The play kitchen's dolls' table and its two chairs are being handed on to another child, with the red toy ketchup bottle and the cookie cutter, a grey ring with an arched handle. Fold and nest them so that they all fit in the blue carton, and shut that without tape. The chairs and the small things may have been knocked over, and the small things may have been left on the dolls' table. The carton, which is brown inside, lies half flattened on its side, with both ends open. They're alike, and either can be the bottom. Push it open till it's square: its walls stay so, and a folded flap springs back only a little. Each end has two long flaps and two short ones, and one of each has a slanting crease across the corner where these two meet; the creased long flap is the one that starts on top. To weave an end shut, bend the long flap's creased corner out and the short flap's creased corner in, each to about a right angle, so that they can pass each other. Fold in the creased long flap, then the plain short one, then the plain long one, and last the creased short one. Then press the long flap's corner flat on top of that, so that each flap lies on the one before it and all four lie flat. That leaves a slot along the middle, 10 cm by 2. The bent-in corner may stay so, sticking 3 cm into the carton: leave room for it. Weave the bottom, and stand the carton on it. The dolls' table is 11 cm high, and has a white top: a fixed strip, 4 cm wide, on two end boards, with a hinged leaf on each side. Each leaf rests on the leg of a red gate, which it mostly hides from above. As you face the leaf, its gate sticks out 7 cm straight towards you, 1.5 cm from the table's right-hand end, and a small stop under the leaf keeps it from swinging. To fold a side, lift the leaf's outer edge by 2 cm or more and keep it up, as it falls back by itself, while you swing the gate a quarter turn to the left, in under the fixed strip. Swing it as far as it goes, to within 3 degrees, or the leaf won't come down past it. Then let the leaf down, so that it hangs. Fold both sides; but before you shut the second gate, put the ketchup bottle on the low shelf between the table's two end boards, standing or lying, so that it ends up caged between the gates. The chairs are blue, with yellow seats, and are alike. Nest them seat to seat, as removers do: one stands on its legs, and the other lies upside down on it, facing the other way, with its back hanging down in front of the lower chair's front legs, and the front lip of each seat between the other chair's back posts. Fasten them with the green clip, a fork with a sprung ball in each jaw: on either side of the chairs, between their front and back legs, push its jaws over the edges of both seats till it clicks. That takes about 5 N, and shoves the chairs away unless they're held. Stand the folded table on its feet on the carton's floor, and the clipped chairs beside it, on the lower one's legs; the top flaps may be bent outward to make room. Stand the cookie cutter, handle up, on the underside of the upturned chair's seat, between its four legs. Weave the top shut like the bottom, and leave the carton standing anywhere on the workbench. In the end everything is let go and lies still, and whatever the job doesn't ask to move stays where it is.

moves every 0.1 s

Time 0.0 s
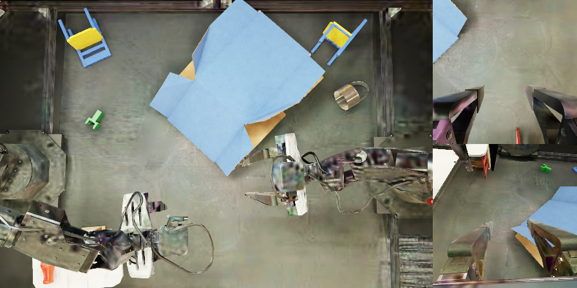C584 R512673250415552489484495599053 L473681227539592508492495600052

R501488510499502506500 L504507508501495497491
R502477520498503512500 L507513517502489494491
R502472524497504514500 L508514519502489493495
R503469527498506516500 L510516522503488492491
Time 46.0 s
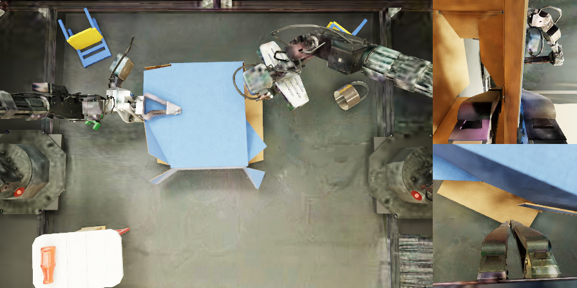C584 R525698298458588476454502589000 L480676287600500501500600499002

R516506492497514513500
R509515496497513512500
R505520499497512510500
R502513502498509506500
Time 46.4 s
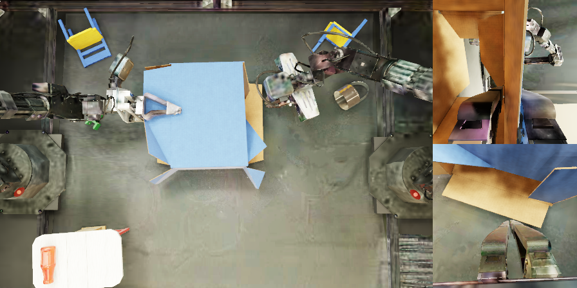C584 R529702294444580479464500593000 L480676287600500501500600499002

R501513503498508504500
R501513502498507504500
R502513502498507504500
R503512503498507503500
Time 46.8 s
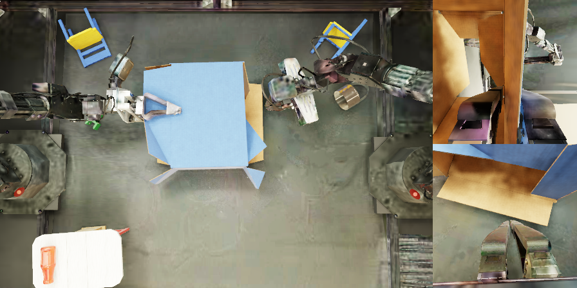C584 R529706294439577481469499595000 L480676287600500501500600499002

R503511503498506503500
R502510503498506503500
R503511503498506502500
R503511503498505502500
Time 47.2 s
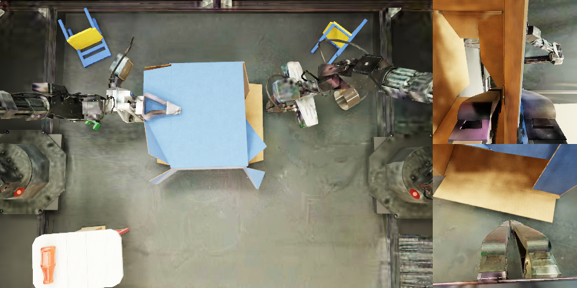C584 R530708293435574482473499596000 L480676287600500501500600499002

R502508503498504501500
R501505503498503500500
R501503503
R501503503
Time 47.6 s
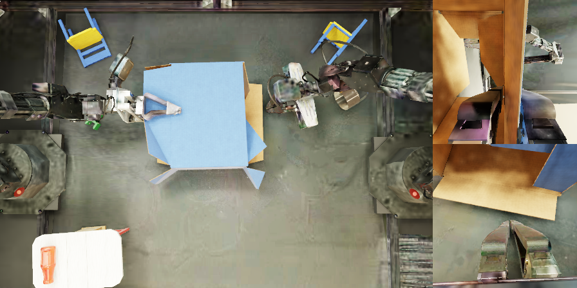C584 R530709293434573482474500597000 L480676287600500501500600499002

R501503504
R501503503
R501501503
R500500503
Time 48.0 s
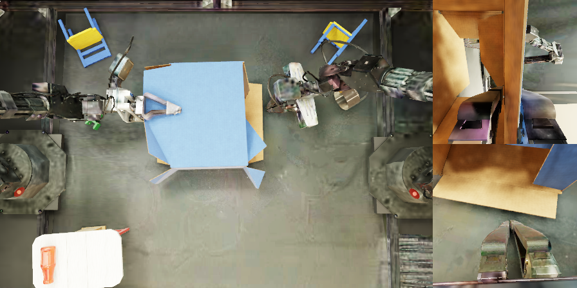C584 R530710293434573482475501597000 L480676287600500501500600499002

hold
hold
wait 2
R491494500
R483490500
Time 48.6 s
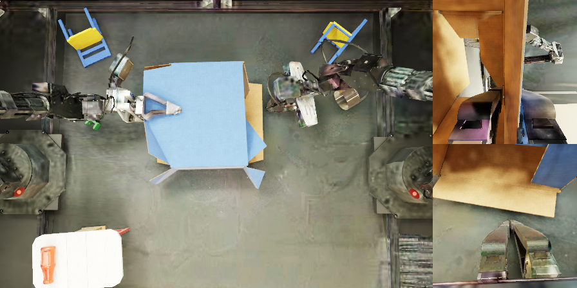C584 R529710294434574483477502597000 L480676287600500501500600499002

R477485500
R475483498
R475480499502498501500
R473477499503498502500
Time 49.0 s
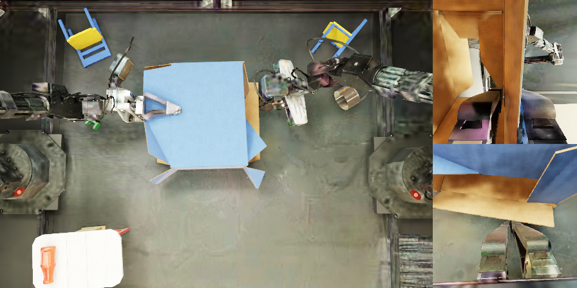C584 R523706294435574483478503597000 L480676287600500501500600499002

R474479499503498502500
R475483499502498502500
R476486499502498502500
R476488500502499502500
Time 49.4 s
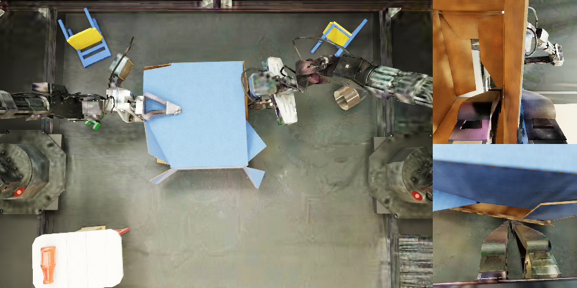C584 R516703294435574483477502597000 L480676287600500501500600499002

R482491499
R488492498
R506492497
R521490496501500502500
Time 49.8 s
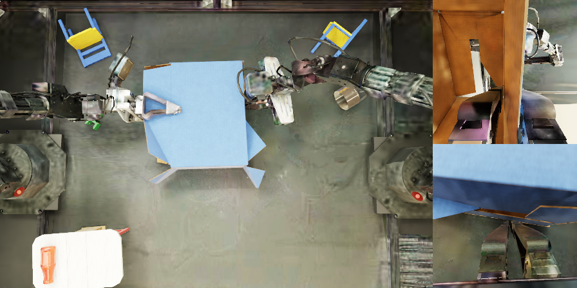C584 R516702293435574483477502597000 L480676287600500501500600499002

R526491497
R530489495502509501500
R533486488502515500500
R524488489502513500500
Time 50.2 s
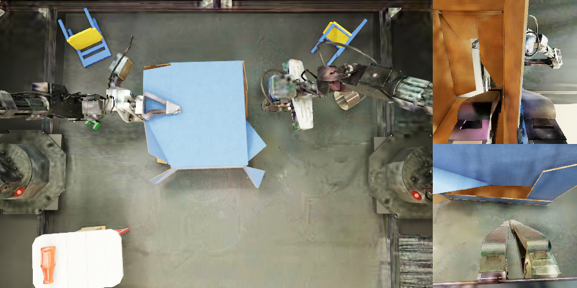C584 R527698292433574492488500599000 L480676287600500501500600499002

R523489484502513501500
R526489479502516502500
R519491483502512502500
R515493477502510502500
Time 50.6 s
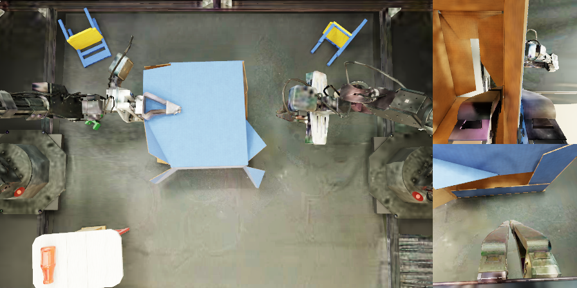C584 R534694287432573505505497600000 L480676287600500501500600499002

R515494469501511502500
R514494465501511502500
R507497462500507501500
R501499460500503501500
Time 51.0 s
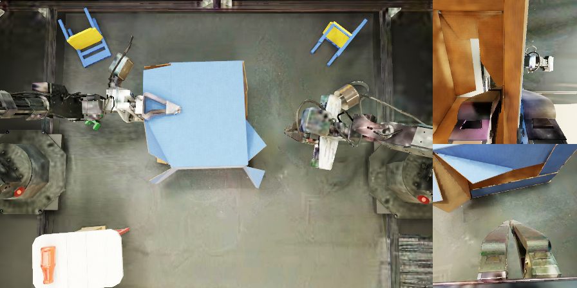C584 R537691275431571513517498599000 L480676287600500501500600499002

R497501458
R499502472
R497502473500500500500
R496502470498501501500
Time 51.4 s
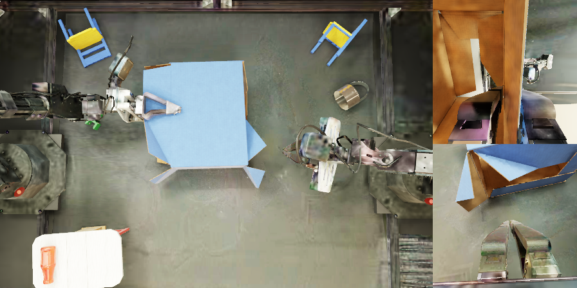C584 R536691264429569513518499598000 L480676287600500501500600499002

R494503459498499501500
R496503471
R495503472501499501500
R493502470
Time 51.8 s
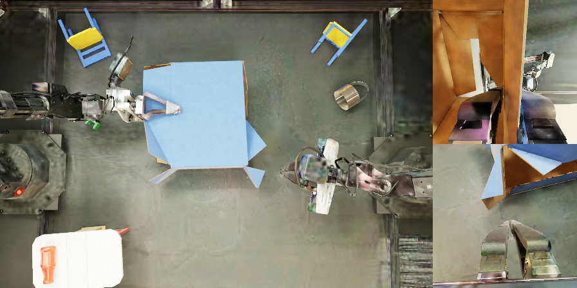C584 R535692253429569512519502598000 L480676287600500501500600499002

R490500459501500502500
R492498471
R486501475502504502500
R479504475502510502500
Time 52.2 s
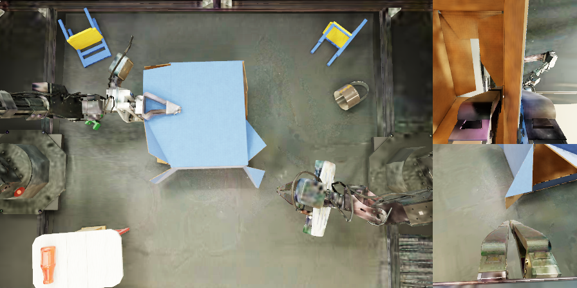C584 R532693243428568515523502597000 L480676287600500501500600499002

R477504470503510502500
R472506475503513503500
R468509483504517503500
R465511489504520503500
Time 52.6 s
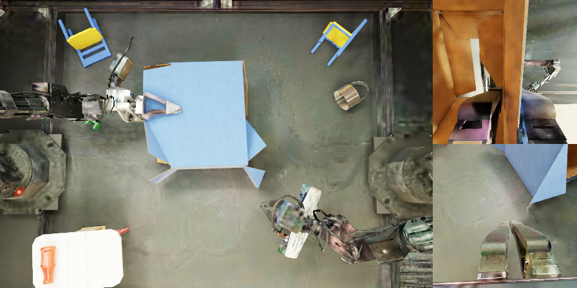C584 R523697235431566530541500591000 L480676287600500501500600499002

R466511493504520504500
R477506495502513503500
R481505499502511504500
R480504501502511505500
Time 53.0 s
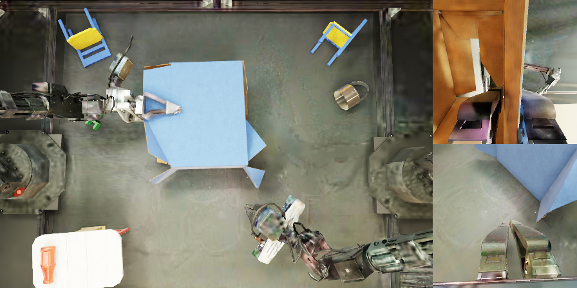C584 R515701234437563544557500582000 L480676287600500501500600499002

R482504502502510504500
R488500507502506503500
R493497510501503502500
R495495513
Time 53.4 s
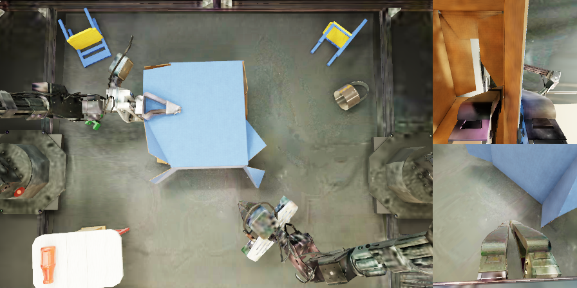C584 R512703237439562550563500578000 L480676287600500501500600499002

R496495511
R497495509
R499495509
R499495509
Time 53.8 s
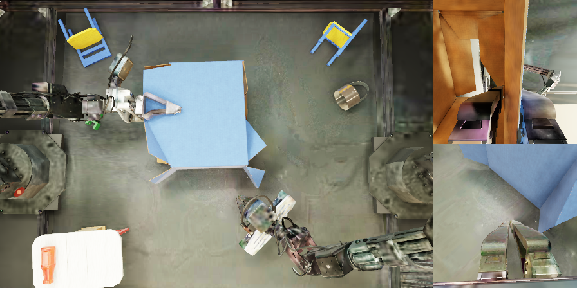C584 R511703240439562550563500577000 L480676287600500501500600499002

R500494509
R499494506
R499493503
R499493501
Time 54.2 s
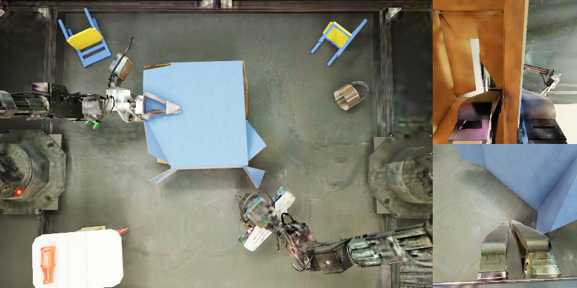C584 R511703241439562550563500577000 L480676287600500501500600499002

R500494501
R500494501
R500494501
R500495501
R500497500
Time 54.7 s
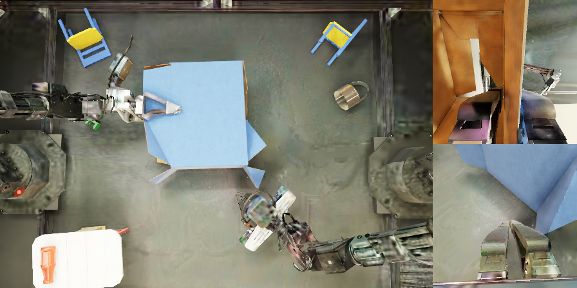C584 R511702241438561550563500578000 L480676287600500501500600499002

R500498500
hold
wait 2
R513499507
R526499514
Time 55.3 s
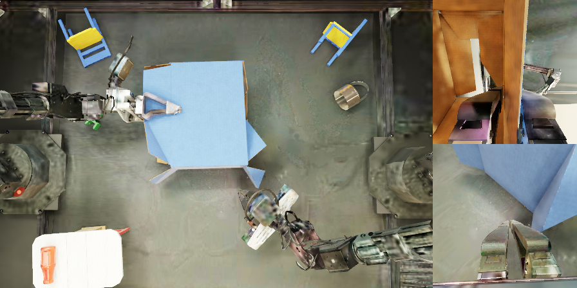C584 R513701243438561550563500577000 L480676287600500501500600499002

R523500512
R523500516
R525501522
R520501519
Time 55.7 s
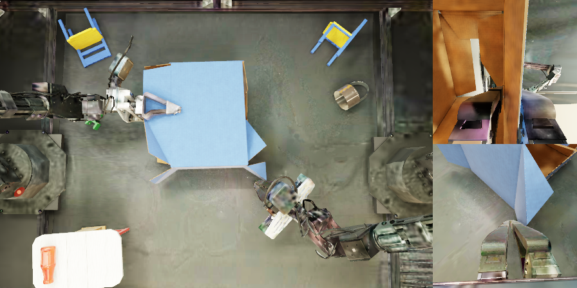C584 R521700249438560550563501578000 L480676287600500501500600499002

R513502527
R509503534
R506503529
R496503529
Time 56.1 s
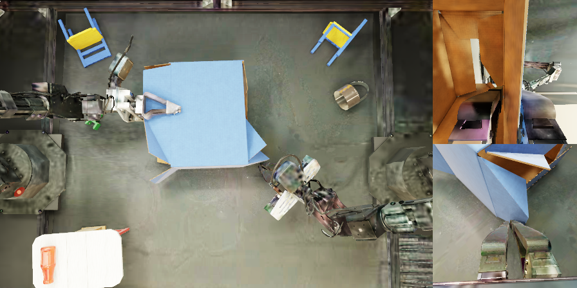C584 R523700259438560550563501578000 L480676287600500501500600499002

R488504530
R489503527
R482504521
R472504514
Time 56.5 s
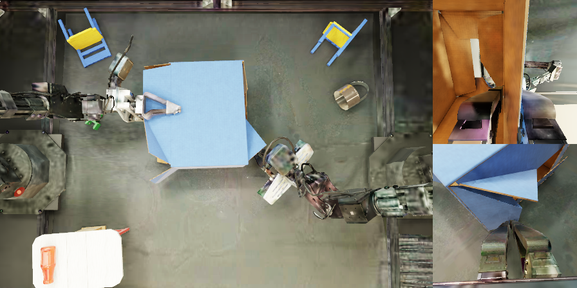C584 R519701267438561550563501577000 L480676287600500501500600499002

R477503509
R487502505
R508499503499499502500
R524497504497498504500
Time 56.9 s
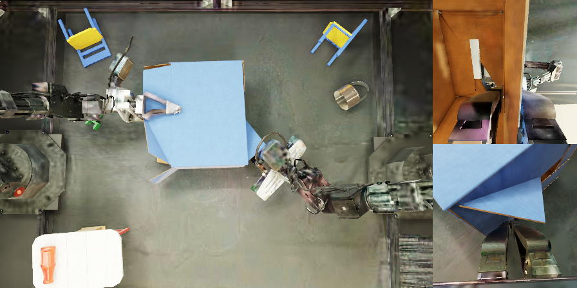C584 R518700269437560549563503578000 L480676287600500501500600499002

R523498504497498503500
R516496506494498506500
R510493507490497510500
R508490509487496511500
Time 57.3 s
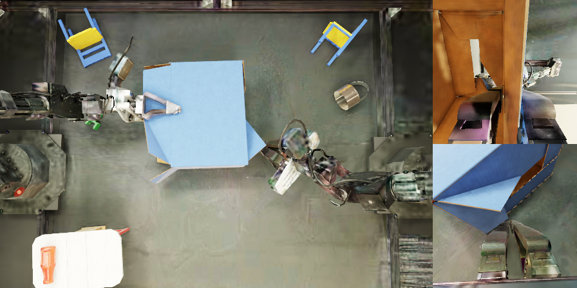C584 R523697271429557541560519578000 L480676287600500501500600499002

R505489509486496511500
R505488510485496509500
R505487510484496507500
R507477516488497501500
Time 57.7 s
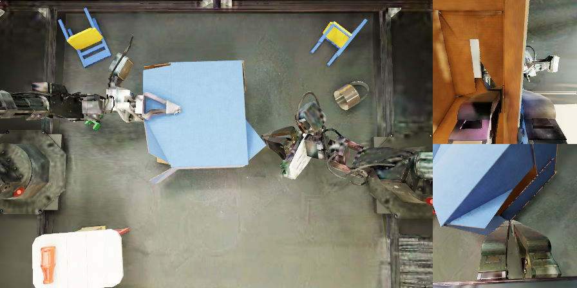C584 R524691275421555527554543572000 L480676287600500501500600499002

R507474517492496497500
R504476517496498496500
R498475513504496491500
R495472509511495485500
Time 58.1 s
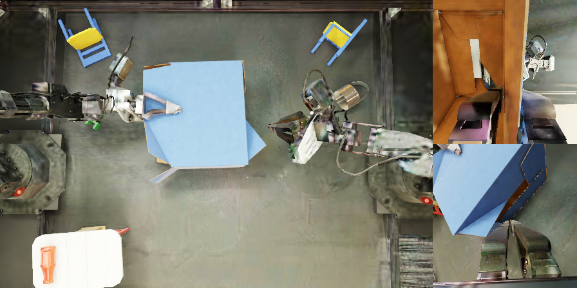C584 R527682280425562523556542571000 L480676287600500501500600499002

R491477500512495485500
R490485497510497490500
R488488494513496491500
R486489492517496492500
